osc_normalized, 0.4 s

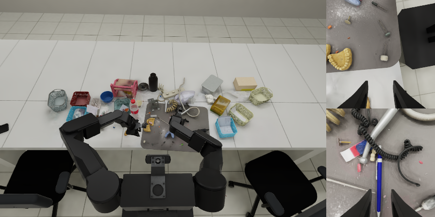R 530 -143 58, 38 -14 -92, -34 -94 0, 26. L 423 128 113, -7 -40 -91, -98 18 -1, 34. Camera -140 4 1212, 57 -3 -82, -2 -100 3

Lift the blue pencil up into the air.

[0.003, 0.008, -0.017, 0.003, -0.003, -0.008, 0.45, 0.000, 0.000, 0.000, 0.000, 0.000, 0.000, 0.30]
